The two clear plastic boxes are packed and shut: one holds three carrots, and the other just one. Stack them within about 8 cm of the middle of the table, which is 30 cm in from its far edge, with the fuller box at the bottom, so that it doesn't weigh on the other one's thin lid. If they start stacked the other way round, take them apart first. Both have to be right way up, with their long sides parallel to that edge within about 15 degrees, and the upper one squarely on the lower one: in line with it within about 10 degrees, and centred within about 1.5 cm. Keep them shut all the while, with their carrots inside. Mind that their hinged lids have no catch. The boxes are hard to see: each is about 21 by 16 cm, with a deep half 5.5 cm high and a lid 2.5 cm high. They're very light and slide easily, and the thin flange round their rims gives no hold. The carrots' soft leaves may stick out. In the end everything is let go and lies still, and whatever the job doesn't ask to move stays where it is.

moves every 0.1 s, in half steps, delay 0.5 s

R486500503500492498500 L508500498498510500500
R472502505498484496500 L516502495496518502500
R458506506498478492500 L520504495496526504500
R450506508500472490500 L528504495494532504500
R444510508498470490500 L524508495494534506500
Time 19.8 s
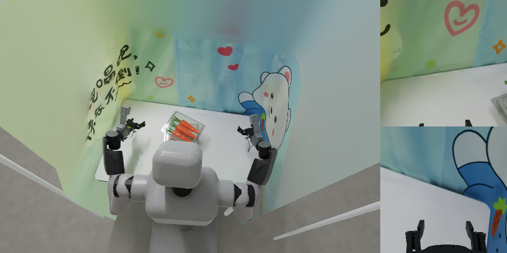C561 R581792411486557581598498518070e565787289 L420795422529559576594497467070e411785297

R446512510498470490500 L526510495496536506500
R444512510500468490500 L528514493494538506500
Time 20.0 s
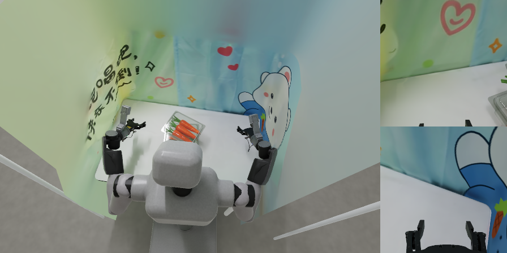C561 R578792411483558580597497523070e567786289 L422796421533560573592497461070e408783297

R444514510499468488500 L528516493494538508500
R444516510499468488500 L526516493494536508500
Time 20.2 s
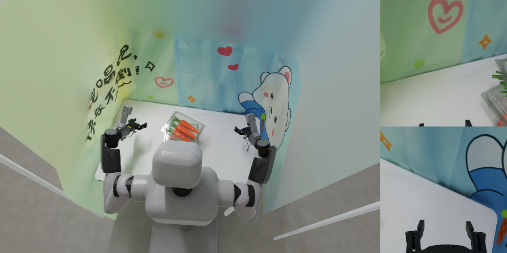C561 R573793412477559578594493533070e570785290 L425796420541562567587497450070e402781299

R444516510500468490500 L528516493494536508500
R446516510500468490500 L528514495496536508500e456454544
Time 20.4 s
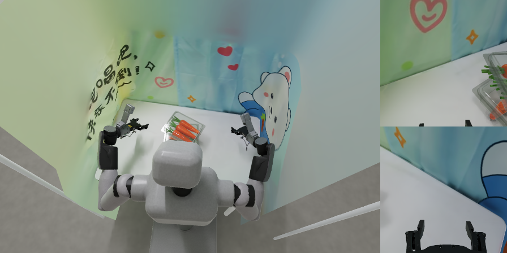C561 R569794413472560575591491541070e572784291 L427797420547563562581497442070e398779301

R446516510502468490500 L528514495498536508500e458450548
R446516510502468490500e532478535 L522518493498536510500
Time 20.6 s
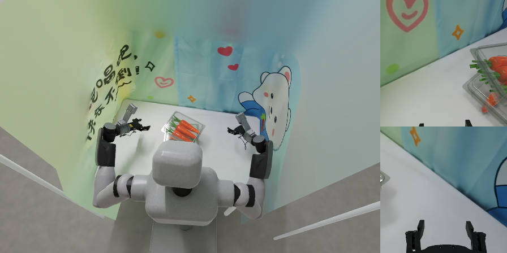C561 R561795414465561571584487553070e576783293 L431799418555566552570498428070e392774305

R446516510502468490500e534474539 L528516493496538508500
R450514510503470488500 L528514497498536508500e489464559
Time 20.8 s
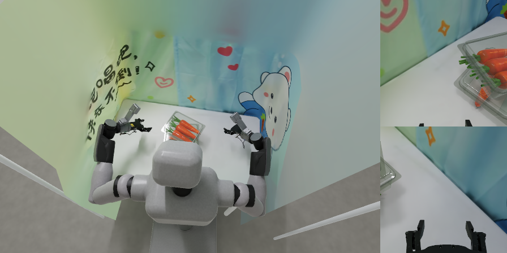C561 R557796415460562567578484561070e578782295 L434800417559567545562498422070e389772308

R448510510502470490500 L526510499498534508500e488462557
R468506507500482494500 L510506500498520508500
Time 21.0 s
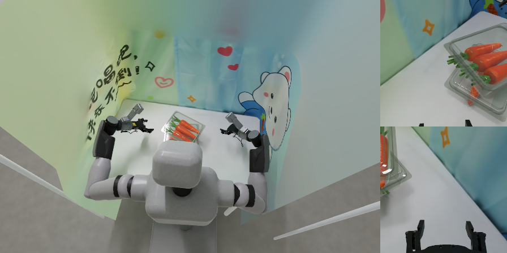C561 R551798416455564562570482569070e581780298 L437801417563569536551498414070e386768313

R476502509502486496500e519480525 L512502499500518504500
R470506505504482494500e521476527 L514504497500522504500
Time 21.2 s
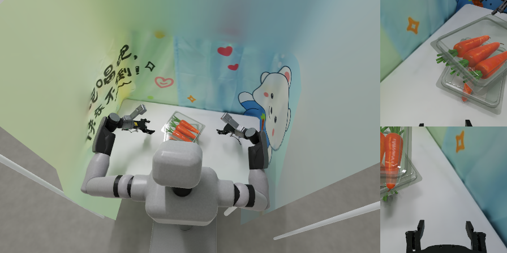C561 R545800417450565557560479577070e583779302 L440803415565571526538499408070e383764318

R474506507504482492500 L516504499500520504500e495472532
R480502507502488496500 L514500501502514504500e489466527
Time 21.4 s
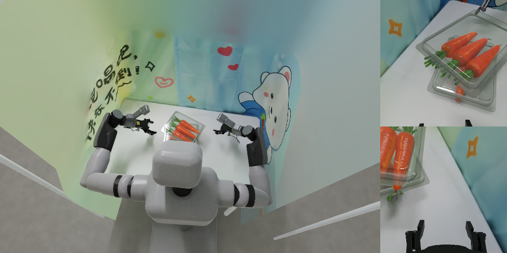C561 R539801417446566552550476583070e585777306 L444805414566573517525499403070e383761323

R484502505500490498500 L502502500500510506500
R484502503500490498500e513484517 L506500500500510502500
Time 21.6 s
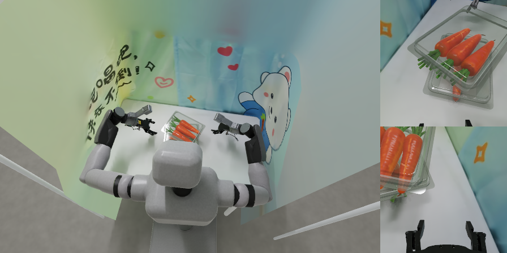C561 R536801418444567549545475586070e586775309 L445805414566575511518499402070e383759327

R486502503502492498500e517480517 L506500500500510502500
R492502504502492496500 L508500500500508502500e493472516
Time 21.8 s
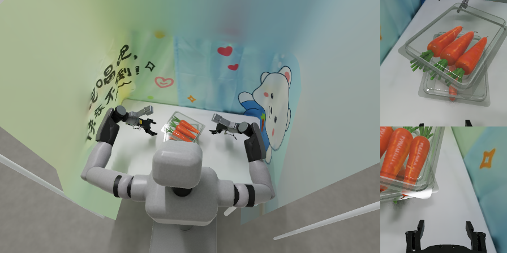C561 R533802418442568546538473588070e588773311 L447806413566575506510499401070e383758330

R490502502500492496500 L508500500500508502500e489466519
R488500505500494498500 L498502500500508506500
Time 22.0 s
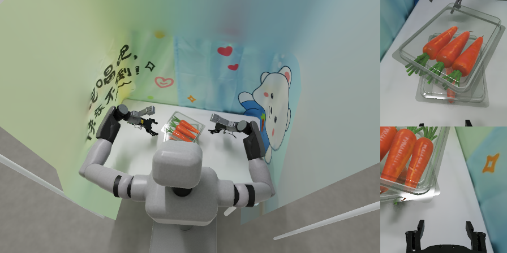C561 R531802419441568543533472590070e588772314 L448806413565576503505499400070e382755333

R490500502502494498500 L502500502502506502500
R494502500e510488506
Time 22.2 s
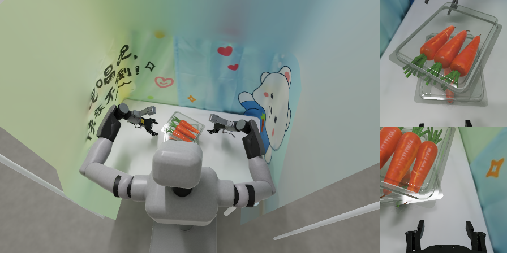C561 R529802419440568542531472591070e589771315 L448806413564577501502499400070e383754334

Re512488503 Le494486504
R504502502 Le494486504
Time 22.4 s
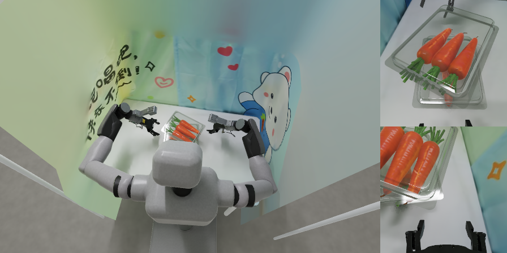C561 R528802419440569540528471592070e589770317 L450806413564577498498499400070e382752336

L494500500
hold
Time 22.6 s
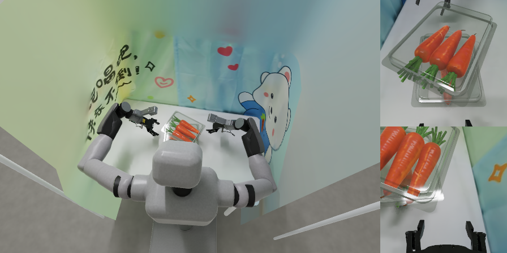C561 R527802420439569539526471592070e589770318 L450806413563577497497499400070e382751337

hold
hold
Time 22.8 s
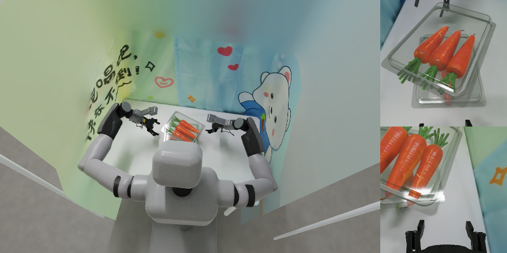C561 R526802419439569539525470592070e590769318 L450806413564577497496500400070e382750337

hold
hold
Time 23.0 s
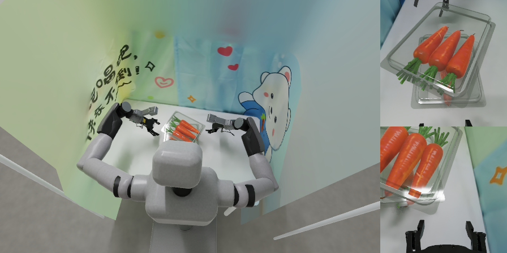C561 R526802420439569539525470592070e591768318 L450806413563577497495500400070e382749337

hold
R480522499 L510522500
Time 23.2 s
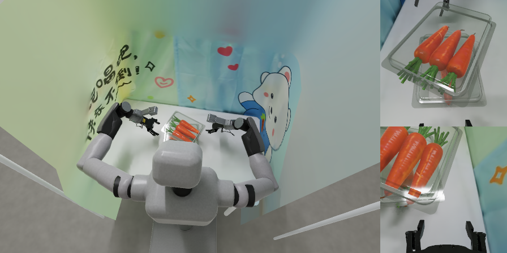C561 R527802420439569539525470592070e591768318 L450806413563577497496500400070e381749337

R462544496500502500500 L520544497
R462542492 L518542491
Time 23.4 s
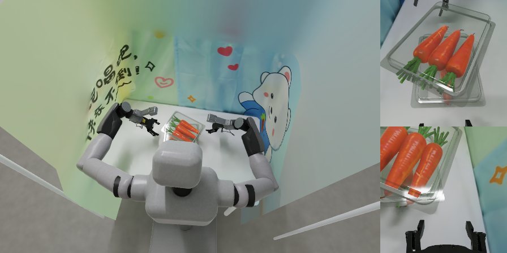C561 R527802420439569539525470592070e591768318 L450806413563577497496500400070e381749337

R480548491 L508548492e504498510
R494558496 L502560496498502500500e507498512
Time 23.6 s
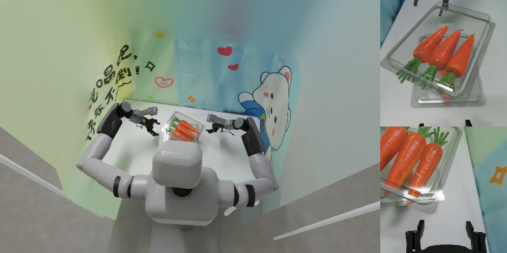C561 R527802420439569539525470592070e590768318 L450806413563577497496500400070e381749337

R492564492 L502562496
R486554495 L512550499
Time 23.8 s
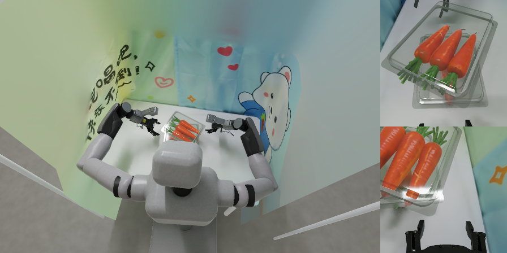C561 R525805420440569540525469592070e590769318 L451808413563577498496501400070e382750337

R478534497 L520532497
R474518497 L522522495
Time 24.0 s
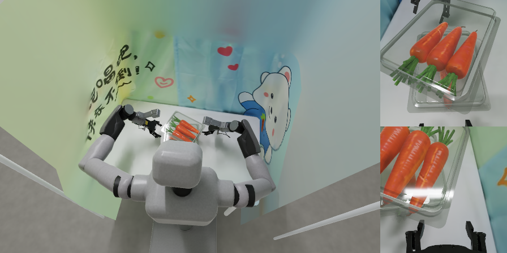C561 R521809420440569540526470592070e588771318 L453813412564577498495501400070e383751338

R474508499 L522510497e502494510
R478504501 L522506495e500488510
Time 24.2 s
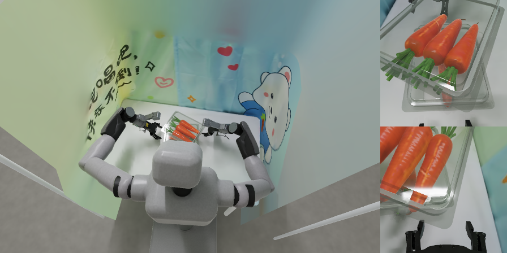C561 R521815420440569540526470592070e586772317 L453819412563577497495500400070e384751339

R484494501 L512494497
R488484501 L508486500
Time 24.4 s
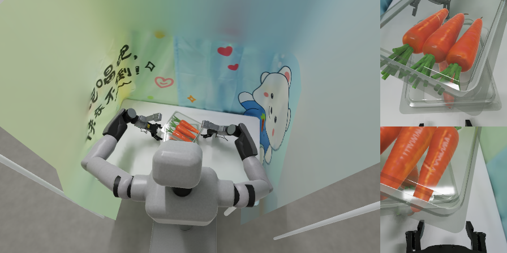C561 R519820419440569539526470592070e585774317 L455824412563577497494500400070e385753340

R492478500 L502480502
R496476500 L500478500
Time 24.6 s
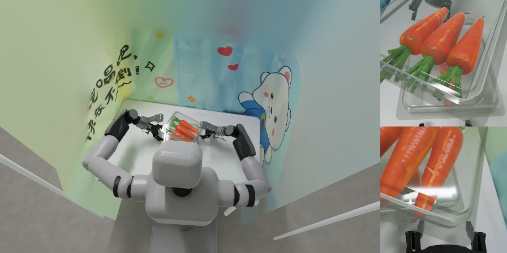C561 R517821419440569539526470592070e584774317 L457824412564577496495500400070e386753340

R496478510 L498480510
R495480522504500502500 L497484520500496500500
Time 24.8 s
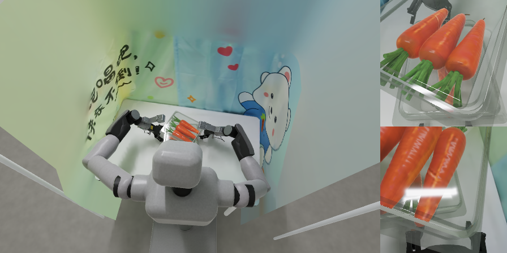C561 R515821419440570539526471592070e583775318 L459825411563577496494499400070e386752341

R492486538506498502500 L495488534e507484520
R488492547508498500500 L496494540500494500500e513484527
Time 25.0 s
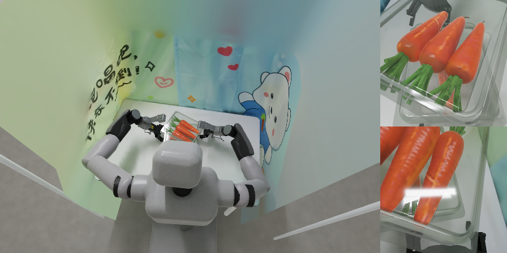C561 R514819419440569539526470592070e583774318 L460823411563577496494499400070e386751341

R485492561510498498500 L490498552502494502500
R481492569510496498500 L488498557500494500500
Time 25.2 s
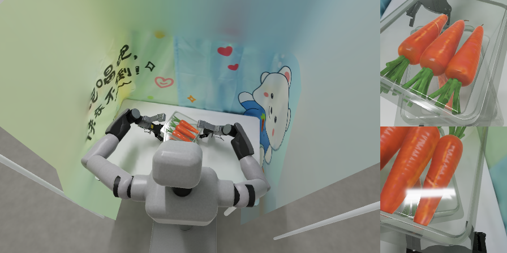C561 R514818420440570539526470592070e583774319 L459822412563578496494499400070e385750342

R486492547506498500500 L496498538
R484490547508498500500 L494498538500494500500
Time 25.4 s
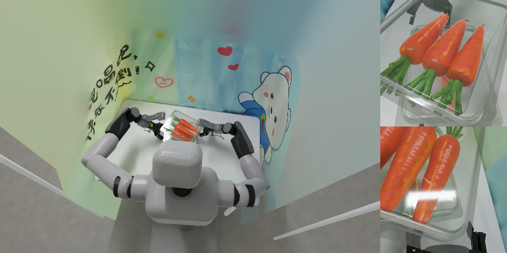C561 R514817422440569540526469592070e582774321 L459820414563578497496499400070e386750343

R481494559510496500500 L490500548500494500500
R484492545508498500500 L494498536
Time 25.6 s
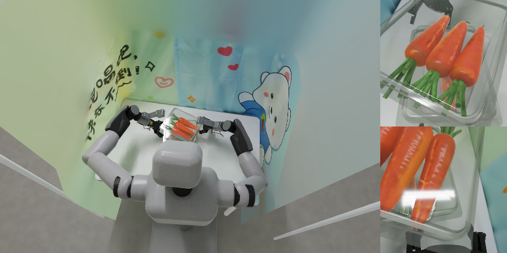C561 R513816429440568542525466591070e579773326 L457820420563578499499500400070e388748346

R486492537506498500500 L495498530500496498500
R482496541506498498500 L492500534500496498500e521484527
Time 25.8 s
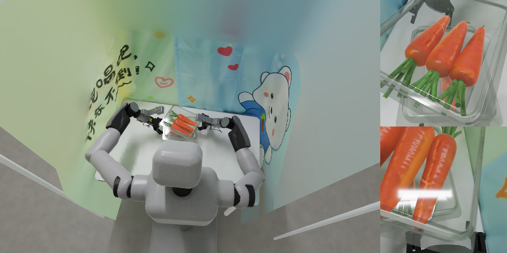C561 R512816435440567543524463590070e577772330 L456820424563578500500499400070e390748349

R484494541506498498500 L494498534e521482527
R483492531506498500500 L491498528500498502500
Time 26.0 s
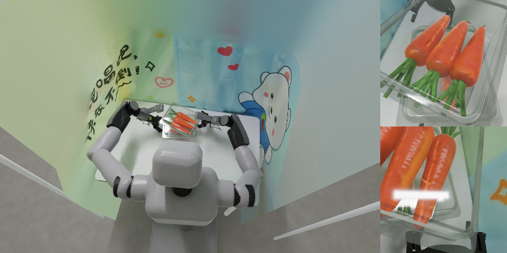C561 R510816440440566545523460589070e574771333 L455820429563578501503499400070e393748351

R491508516 L499510514
R494522504 L502524504
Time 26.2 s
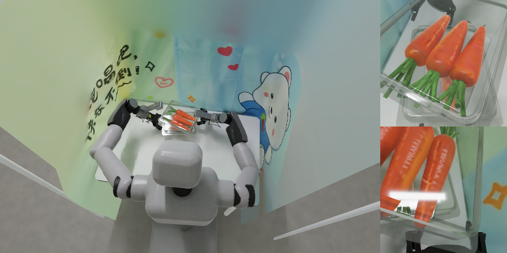C561 R510815443440565546522459588070e572770336 L455820431563578502503499400070e395748353

R498526498 L502528498
R498522498 L498526496
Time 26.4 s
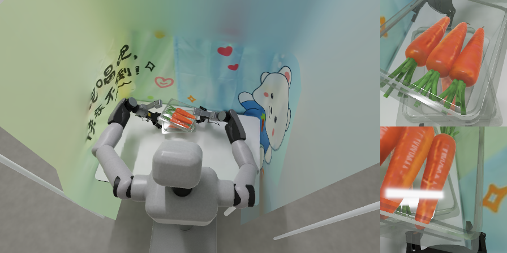C561 R508815448440565547521456587070e570769339 L453820435563577503505499400070e397746356

R510514500 L486518497
R518508499 L478510497
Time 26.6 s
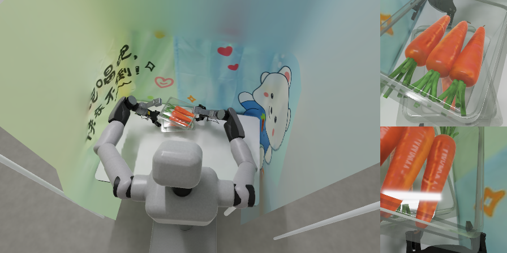C561 R508815450440564548521455587070e568768341 L453820437563578503506499400070e399746357

R526496501 L474498495e484486497
R528486501 L472490495e478480497
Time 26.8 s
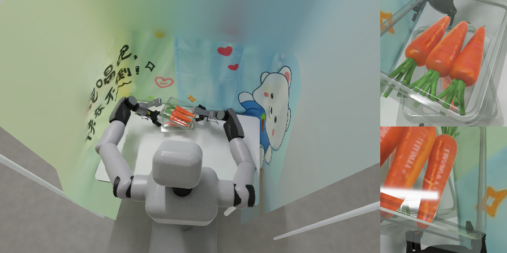C561 R508817450440564548521455587070e568768341 L453822437563577503506500400070e400747358

R522468501 L472472499
R514454501 L482458499
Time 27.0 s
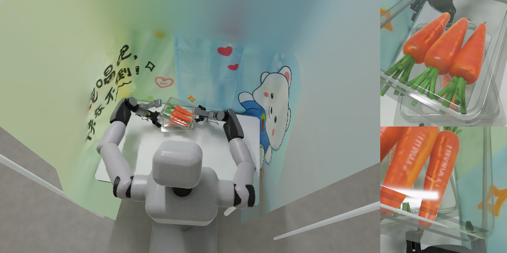C561 R508819450440564548521455587070e567768341 L452824437564577503506500400070e401747358

R508442502 L492438502
R506436500 L494424504502500500500
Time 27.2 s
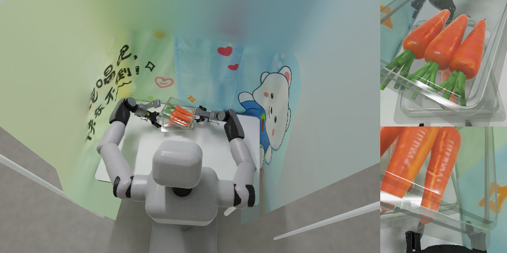C561 R510820450440564548521455587070e568768341 L451824437564577503505499400070e401747358

R516426495498500504500 L489404517508500498500
R526418493494502506500 L481396525510502496500
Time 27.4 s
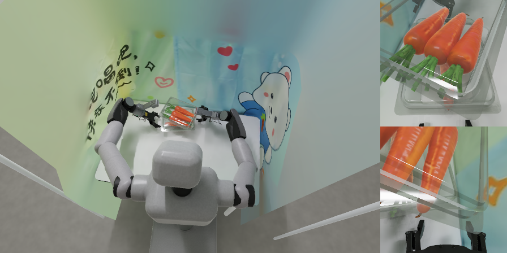C561 R513818450440565548521455587070e570767341 L447822436563577503506499400070e398744357

R544418488492504506500 L470396539514504493500
R549422482490506508500 L462402552518504491500
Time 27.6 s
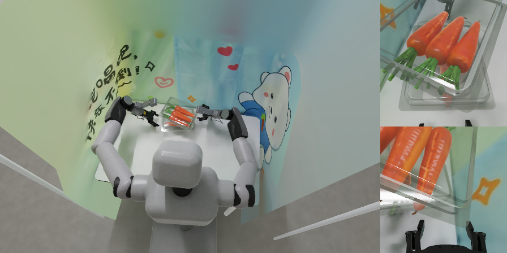C561 R514814450440565548521455587070e571767340 L446818436563578503506499400070e396743357

R557432473485508513500 L459412564526504491500
R555436468483508515500 L465416570530506491500e523460529
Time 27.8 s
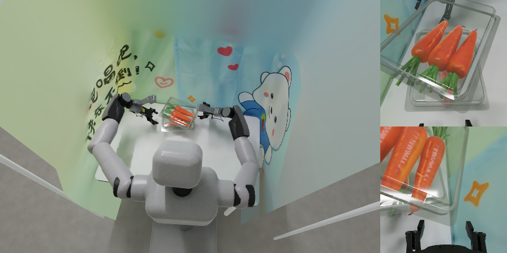C561 R515807450440565547521456587070e573766340 L445810437563577503506500400070e393739356

R532450465481510513500 L489438563532504491500e521468523
R508466460479510513500 L503462558534504497500
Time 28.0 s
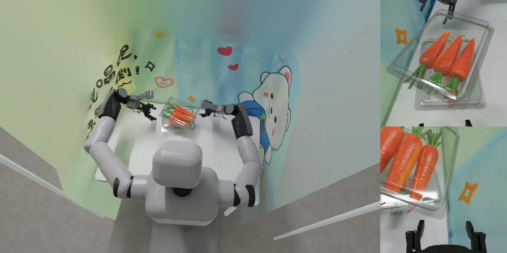C561 R519797448438565545524461589070e577764340 L442797440565576506503505400070e391735356

R474484459479506513500e521492487 L534484539532504497500
R462496466482506511500e520492491 L547494528526502497500
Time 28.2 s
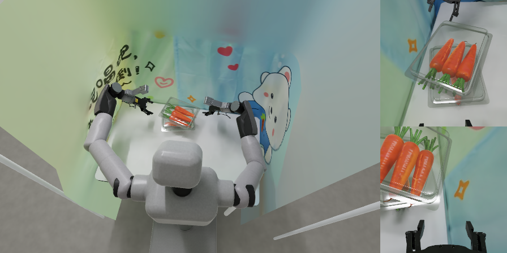C561 R524791445436564543528468590070e580762339 L438788447568573511502514401070e393732358

R465504472486504505500 L546504510520504499500
R477500481492502502500 L526506505512502499500
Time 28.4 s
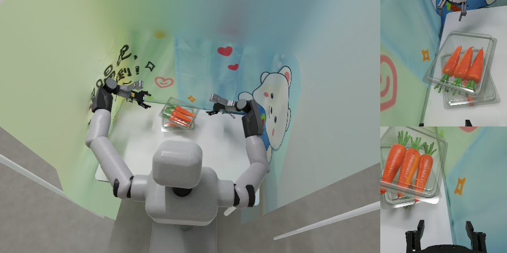C561 R528786443435564541532474591070e583761338 L437782452571569517501523403070e394730360

R477500487494502502500 L522506499508502500500
R475500487494502504500 L520506503508500500500
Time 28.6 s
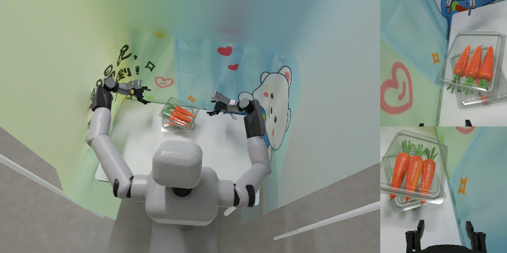C561 R527783438433564538537483592070e585761337 L438779458572565524500535406070e395729361

R473500487e510492500 L524506501506502500500
R479500489496500502500e514488499 L518506501504500502500
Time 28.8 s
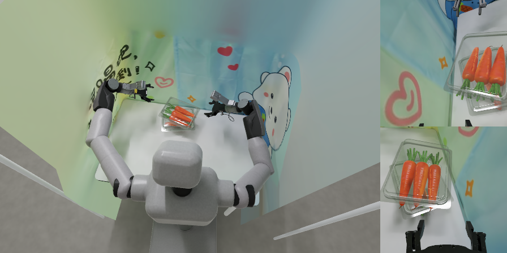C561 R523783435432564535540491591070e586760336 L444778461573561531500545411070e394730360

R490502490 L516506501504500502500
R488498495498500500500 L514506499504502500500
